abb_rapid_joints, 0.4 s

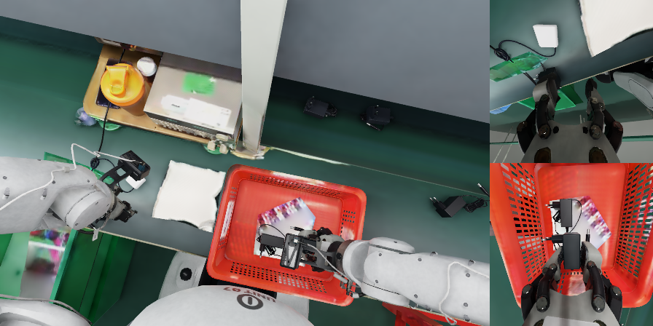R joints 44 -52 -76 -138 -21 2 11, 207 -123 101, 1 47 -88, 100 1 1, 30. L joints 121 42 -80 -135 -20 17 -22, 194 337 94, -2 1 -100, -44 -90 0, 51. Camera 229 30 897, 17 4 -98, 23 -97 0
T_ROB_R: MoveAbsJ [43.7,-51.5,-76.4,-138.0,-20.8,2.1,11.0], vmax, fine, tool0;
T_ROB_R: g_MoveTo 30.2;
T_ROB_L: MoveAbsJ [120.9,42.2,-79.7,-135.4,-20.3,16.8,-22.2], vmax, fine, tool0;
T_ROB_L: g_MoveTo 51.3;

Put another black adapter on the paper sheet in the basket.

T_ROB_R: MoveAbsJ [40.4,-52.4,-75.1,-138.3,-21.1,4.5,11.2], vmax, fine, tool0;
T_ROB_R: g_MoveTo 7.8;
T_ROB_L: MoveAbsJ [106.9,36.2,-48.2,-133.9,-13.2,11.5,-4.4], vmax, fine, tool0;
T_ROB_L: g_MoveTo 51.9;
